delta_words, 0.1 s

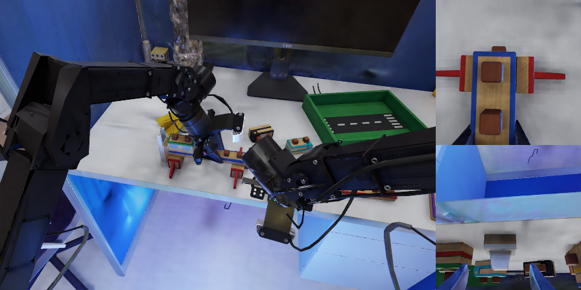R 154 494 361, 17 80 58, -96 0 29, 52. L 18 493 460, 49 87 -4, -17 5 -98, 31. Camera 536, 2 71 71, 100 -3 0

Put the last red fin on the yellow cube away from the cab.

R right 0 tipaway 0 open 1 L right 7 up 2 near 9 tipnear 3 tipright 2 close 31
